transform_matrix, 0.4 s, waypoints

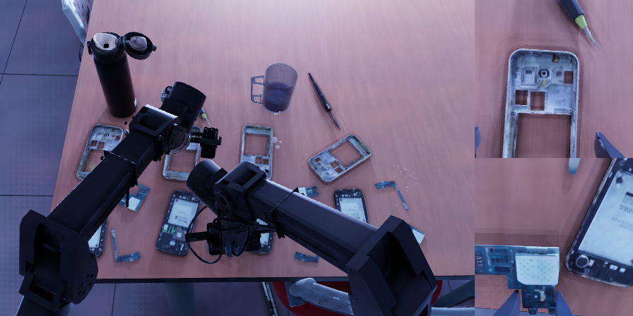R 294 -67 35, -1 -1 -100, 4 -100 1, 22. L 526 20 58, 48 -8 -87, -17 -98 -1, 81. Camera 1 4 868, 51 -10 -86, -10 -99 6
right matrix: 0.999 0.036 -0.011 0.294 0.036 -0.999 -0.009 -0.067 -0.012 0.008 -1.000 0.035; gripper: 0.022
left matrix: 0.858 -0.175 0.483 0.526 -0.155 -0.985 -0.081 0.020 0.490 -0.005 -0.872 0.058; gripper: 0.081

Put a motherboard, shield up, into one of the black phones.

right matrix: 1.000 0.027 -0.003 0.294 0.027 -1.000 -0.001 -0.068 -0.003 0.001 -1.000 0.039; gripper: 0.000
